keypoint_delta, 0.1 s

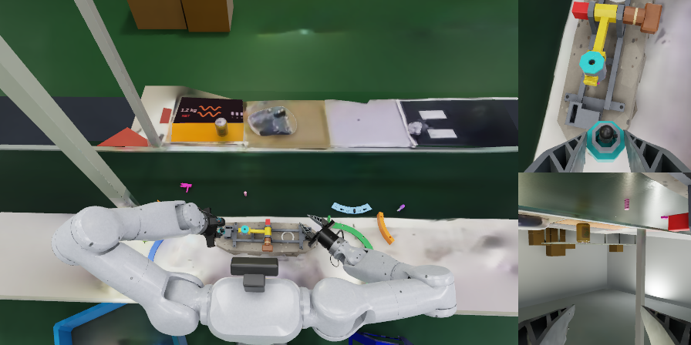R 161 1156 494, -68 14 72, -73 -1 -69, 45. L -175 1103 429, 35 91 20, 18 14 -97, 26. Camera 1317, -2 85 53, 100 2 0

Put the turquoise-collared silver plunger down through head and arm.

R500501500504501503497500496 L510499506503494523511502474
